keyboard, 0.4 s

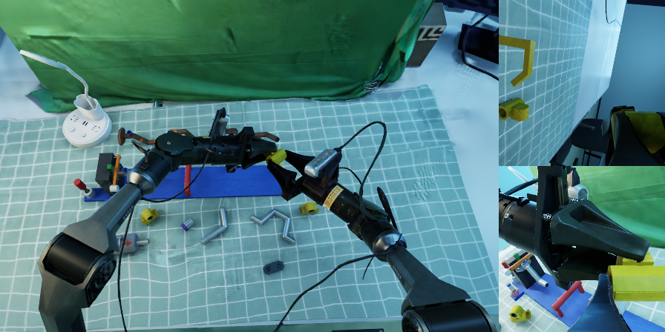R 80 690 343, -73 16 67, 68 33 66, 50. L 52 685 367, 93 33 19, 30 -94 16, 22. Camera 902, 1 90 43, 100 -2 0

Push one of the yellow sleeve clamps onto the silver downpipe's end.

R> a1 x19 L> x12
